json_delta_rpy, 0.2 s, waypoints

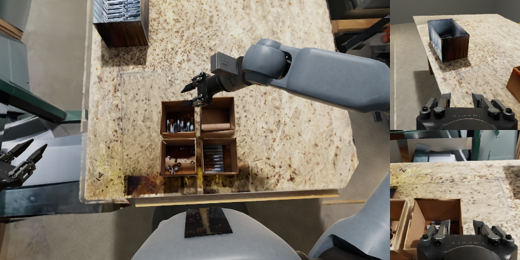R 438 21 153, 5 66 -75, 100 -8 0, 41. L 309 409 255, 74 -35 -57, -42 -91 1, 39. Camera 171 10 861, 22 -2 -98, -10 -100 0

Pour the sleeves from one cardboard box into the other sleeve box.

{"right": {"position": {"x": 1.4, "y": -1.1, "z": -0.3}, "rotation": {"roll": -0.2, "pitch": -0.1, "yaw": -0.1}, "grip": 0.38}, "left": {"position": {"x": -8.5, "y": 36.4, "z": 2.9}, "rotation": {"roll": 0.0, "pitch": 0.0, "yaw": 2.1}, "grip": 0.39}}
